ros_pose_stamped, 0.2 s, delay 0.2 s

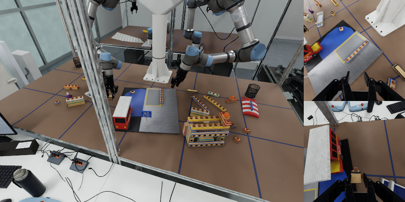R 621 -213 120, 26 10 -96, -1 -99 -10, 43. L 411 240 171, -1 -31 -95, -84 52 -16, 54. Camera 1442 365 842, -75 -23 -62, -29 96 0
right_pose: {position: {x: 0.6215, y: -0.2127, z: 0.1199}, orientation: {x: -0.990, y: 0.010, z: -0.131, w: 0.051}}
right_gripper: {position: 0.0430}
left_pose: {position: {x: 0.4109, y: 0.2399, z: 0.1715}, orientation: {x: 0.473, y: -0.867, z: 0.134, w: 0.077}}
left_gripper: {position: 0.0540}

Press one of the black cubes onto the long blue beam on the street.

right_pose: {position: {x: 0.5494, y: -0.1515, z: 0.1848}, orientation: {x: -0.953, y: -0.177, z: -0.142, w: 0.202}}
right_gripper: {position: 0.0032}
left_pose: {position: {x: 0.4166, y: 0.1005, z: 0.1970}, orientation: {x: 0.244, y: -0.891, z: 0.332, w: 0.188}}
left_gripper: {position: 0.0535}
